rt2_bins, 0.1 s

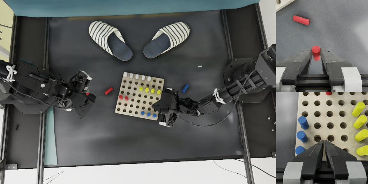R -97 -49 34, 18 72 -67, 97 -25 0, 0. L -38 226 101, 10 -28 -95, -75 61 -26, 11. Camera -219 23 875, 22 -1 -98, -5 -100 0

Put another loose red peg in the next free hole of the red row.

0 128 128 127 128 128 128 255 126 106 128 111 146 144 255
